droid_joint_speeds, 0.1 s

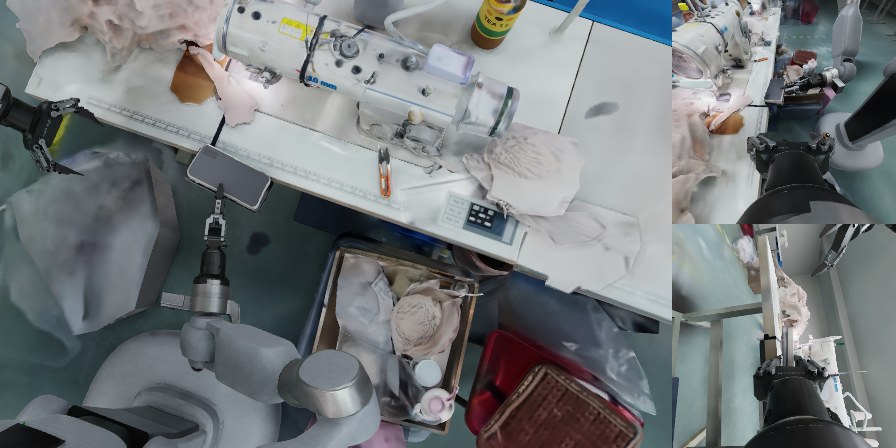R joints -9 65 -96 92 30 -40 72, 530 -21 36, 95 29 -8, 11 -10 99, 28. L joints -20 -31 74 -79 -43 8 65, 510 202 131, 0 -60 -80, -100 0 0, 96. Camera 381 -317 1211, 14 5 -99, 33 -94 0

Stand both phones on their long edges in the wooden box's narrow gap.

[-0.19, -0.27, 0.19, 0.41, 0.24, 0.02, 0.20, 1.00, 0.00, 0.00, 0.00, 0.00, 0.00, 0.00, 0.00, 0.05]
